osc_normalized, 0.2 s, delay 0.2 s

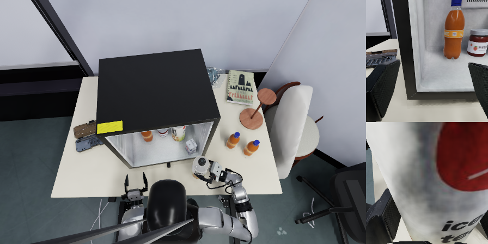R 214 -117 148, 38 90 -22, 92 -39 -1, 66. L 181 181 127, 98 14 11, 14 -99 -8, 71. Camera 6 -40 1031, 45 0 -89, 0 -100 0

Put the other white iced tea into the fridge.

[0.067, 0.192, 0.056, 0.000, -0.004, 0.049, 0.41, 0.000, 0.000, 0.000, 0.000, 0.000, 0.000, -0.71]
